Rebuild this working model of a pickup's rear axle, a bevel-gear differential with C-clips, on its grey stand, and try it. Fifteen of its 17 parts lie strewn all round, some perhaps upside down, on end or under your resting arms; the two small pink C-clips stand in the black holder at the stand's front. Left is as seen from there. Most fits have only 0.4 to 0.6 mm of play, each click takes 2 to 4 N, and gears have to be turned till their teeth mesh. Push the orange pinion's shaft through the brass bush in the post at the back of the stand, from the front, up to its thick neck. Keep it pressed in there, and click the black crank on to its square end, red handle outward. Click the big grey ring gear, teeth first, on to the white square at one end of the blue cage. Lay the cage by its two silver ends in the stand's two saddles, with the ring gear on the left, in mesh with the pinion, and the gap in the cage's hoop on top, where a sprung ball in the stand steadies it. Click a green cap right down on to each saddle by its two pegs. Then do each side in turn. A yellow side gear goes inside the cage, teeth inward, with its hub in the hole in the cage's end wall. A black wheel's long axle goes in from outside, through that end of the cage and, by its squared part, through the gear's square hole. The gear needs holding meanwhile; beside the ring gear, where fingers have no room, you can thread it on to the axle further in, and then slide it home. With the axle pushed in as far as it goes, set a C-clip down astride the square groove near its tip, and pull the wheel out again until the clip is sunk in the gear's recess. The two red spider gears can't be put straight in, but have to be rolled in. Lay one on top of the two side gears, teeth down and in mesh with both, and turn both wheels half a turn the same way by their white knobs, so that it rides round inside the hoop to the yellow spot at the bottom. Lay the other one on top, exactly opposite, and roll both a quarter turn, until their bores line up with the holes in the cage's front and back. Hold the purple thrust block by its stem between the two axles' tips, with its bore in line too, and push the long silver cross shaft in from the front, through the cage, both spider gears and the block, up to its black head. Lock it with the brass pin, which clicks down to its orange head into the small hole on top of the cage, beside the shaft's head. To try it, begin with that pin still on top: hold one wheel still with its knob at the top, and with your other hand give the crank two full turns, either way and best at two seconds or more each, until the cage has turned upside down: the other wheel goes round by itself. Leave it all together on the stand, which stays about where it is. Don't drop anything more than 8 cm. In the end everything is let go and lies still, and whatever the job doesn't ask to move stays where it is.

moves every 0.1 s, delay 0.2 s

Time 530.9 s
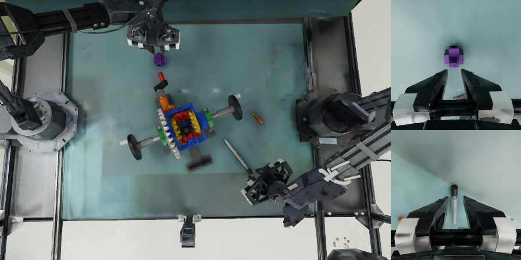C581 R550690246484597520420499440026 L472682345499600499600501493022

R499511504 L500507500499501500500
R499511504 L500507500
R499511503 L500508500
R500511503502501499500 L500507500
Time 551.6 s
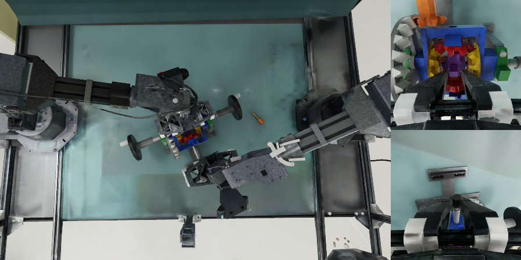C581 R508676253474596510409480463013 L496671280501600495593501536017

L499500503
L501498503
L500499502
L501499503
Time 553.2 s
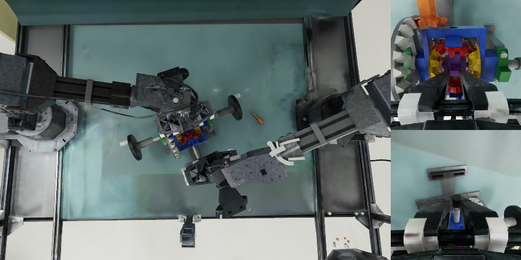C581 R507676255474596510409479464013 L496671280500600495593502536015

R497502508
R497502507
R497502507
R497502507
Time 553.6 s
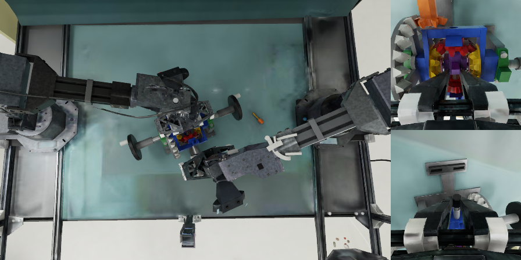C581 R506676258475596510409479465013 L496671280500600495593502536015

R497502508
R498503505
R499503503
R500503500
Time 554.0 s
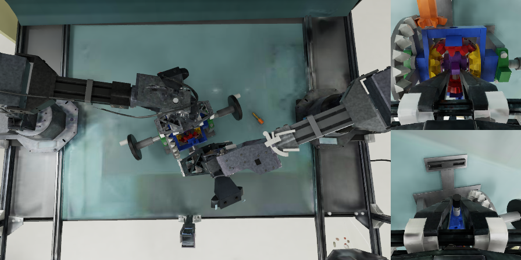C581 R505676260474596509409479465013 L496671280500600495593502536015

R500503500
R501503501
R501503500
R500503500
R501502500
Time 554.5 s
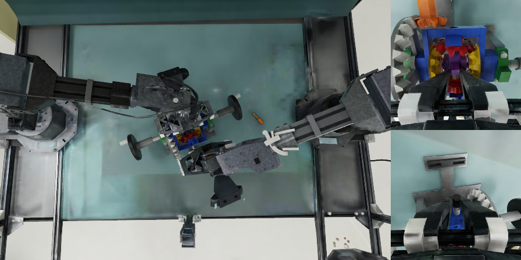C581 R505676260474596509409479465013 L495671280500600495593502536015

R501502500
hold
R501501500
hold
R501501500
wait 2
R501500501500501500490
R500500502
R500500503501502500490
R499501505
R499500506
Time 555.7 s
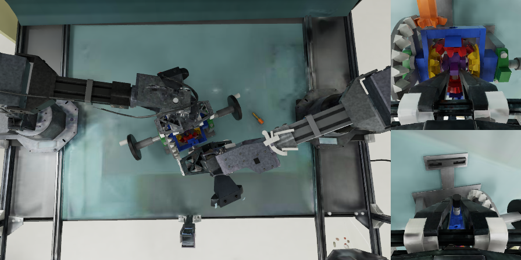C581 R505676260474596510409479464013 L496671280500600495593502536015

R498500507
R498500507
R498500508
R498500507
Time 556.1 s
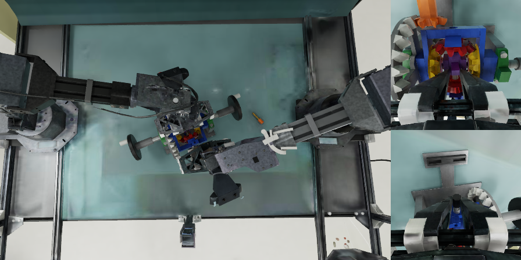C581 R504676262474596511409479464013 L496671280500600495593502536015

R498500507
R498500507
R498499507
R498500507
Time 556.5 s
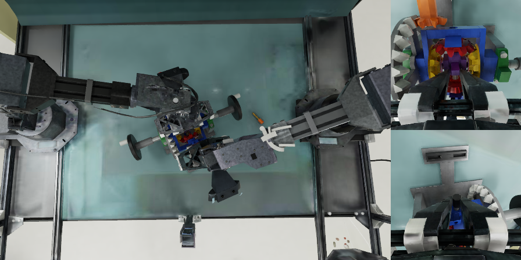C581 R503677264474596511409480464013 L496671280500600495593502536015

R498500507
R499500505
R499499505
R499500504
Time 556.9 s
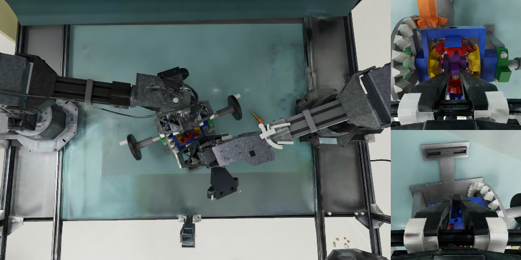C581 R503677265474596511409479464013 L496671280500600495593502536015

R499500505
R499499505
R499499504
R499500504
R499499503
R499500503
R499500503
R499499503
R499500502
hold
R499500501500500500514
R500500501500500500509
R499500501500500500506
hold
